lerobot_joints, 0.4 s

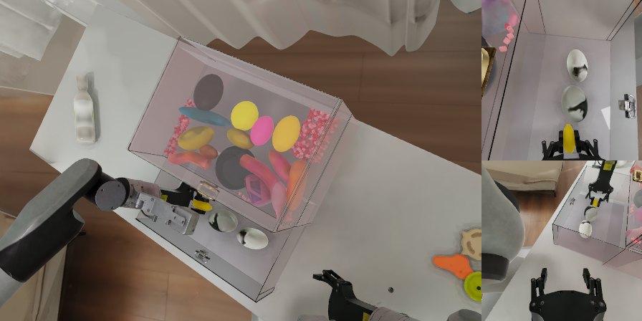R joints -17 70 -45 -125 12 5 22, 129 -69 122, 4 78 -63, 100 -5 1, 68. L joints -30 58 65 -94 8 8 -59, 280 227 35, -10 -33 -94, -96 29 0, 21. Camera 300 -198 847, 10 38 -92, 5 -93 -37
{"right_j1.pos": -16.7, "right_j2.pos": 70.2, "right_j3.pos": -45.0, "right_j4.pos": -125.2, "right_j5.pos": 12.3, "right_j6.pos": 5.0, "right_j7.pos": 21.6, "right_grip.pos": 99, "left_j1.pos": -29.6, "left_j2.pos": 57.7, "left_j3.pos": 64.6, "left_j4.pos": -94.4, "left_j5.pos": 8.2, "left_j6.pos": 8.4, "left_j7.pos": -59.4, "left_grip.pos": 30}

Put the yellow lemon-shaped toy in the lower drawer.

{"right_j1.pos": -16.7, "right_j2.pos": 70.2, "right_j3.pos": -45.0, "right_j4.pos": -125.2, "right_j5.pos": 12.3, "right_j6.pos": 5.0, "right_j7.pos": 21.6, "right_grip.pos": 100, "left_j1.pos": -29.6, "left_j2.pos": 57.7, "left_j3.pos": 64.7, "left_j4.pos": -94.4, "left_j5.pos": 8.2, "left_j6.pos": 8.3, "left_j7.pos": -59.2, "left_grip.pos": 67}
